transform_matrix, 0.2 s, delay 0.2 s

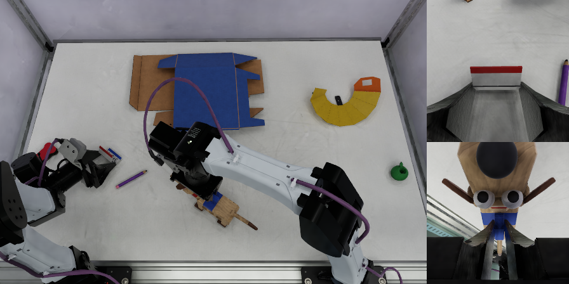R 193 17 101, 1 6 -100, 82 -57 -3, 12. L 318 312 26, 74 -62 -26, -63 -77 5, 55. Camera -25 -3 869, 42 1 -91, 0 -100 -1
right matrix: 0.573 0.820 0.006 0.193 0.818 -0.572 0.061 0.017 0.053 -0.030 -0.998 0.101; gripper: 0.012
left matrix: 0.234 -0.634 0.737 0.318 -0.130 -0.772 -0.623 0.312 0.964 0.050 -0.262 0.026; gripper: 0.055

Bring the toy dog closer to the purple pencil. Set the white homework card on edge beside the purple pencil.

right matrix: 0.572 0.820 0.023 0.196 0.820 -0.572 0.028 0.015 0.036 0.003 -0.999 0.097; gripper: 0.000
left matrix: 0.166 -0.638 0.752 0.326 -0.133 -0.770 -0.624 0.317 0.977 0.003 -0.212 0.034; gripper: 0.044
